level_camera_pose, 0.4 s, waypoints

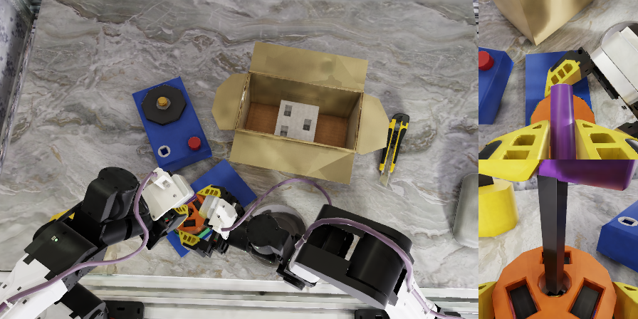R -113 878 209, -90 19 40, 41 1 91, 78. L -131 795 208, 57 70 42, 58 1 -81, 16. Camera 935, -2 94 35, 100 2 0
R472719302410519540541501591078 L467699302557570542558501419016

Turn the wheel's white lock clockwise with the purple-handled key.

R472719302410519540541500591037 L467701302557571542558501419000
